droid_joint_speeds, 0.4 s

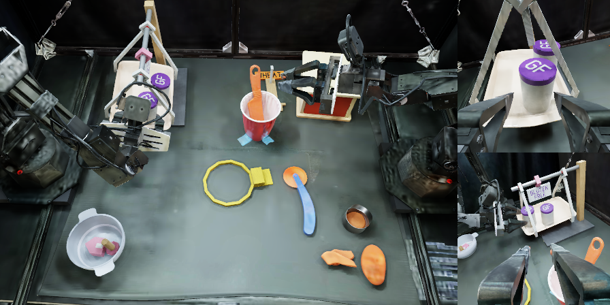R joints -14 -31 60 3 -23 9, 89 -106 260, 25 96 -14, 94 -28 -20, 22. L joints -22 8 45 60 86 -135, 100 216 117, 94 1 -35, -6 -98 -20, 55. Camera -427 -3 812, 52 1 -85, 3 -100 0

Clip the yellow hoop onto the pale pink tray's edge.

[0.00, 0.00, 0.00, 0.00, 0.00, 0.00, 0.64, -0.10, 0.07, -0.43, -0.37, 0.04, 0.11, 0.31]
